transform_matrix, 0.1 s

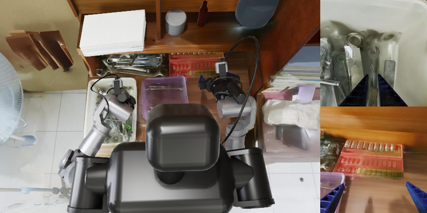R 438 -223 194, 80 11 -60, 13 -99 0, 103. L 391 191 29, 47 1 -88, 8 -100 3, 19. Camera -40 15 1210, 32 0 -95, -4 -100 -1
right matrix: 0.590 0.133 0.797 0.438 0.079 -0.991 0.107 -0.223 0.804 0.000 -0.595 0.194; gripper: 0.103
left matrix: 0.880 0.085 0.468 0.391 0.089 -0.996 0.013 0.191 0.467 0.030 -0.884 0.029; gripper: 0.019

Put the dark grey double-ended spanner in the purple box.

left matrix: 0.880 0.086 0.467 0.390 0.090 -0.996 0.014 0.191 0.467 0.029 -0.884 0.028; gripper: 0.020
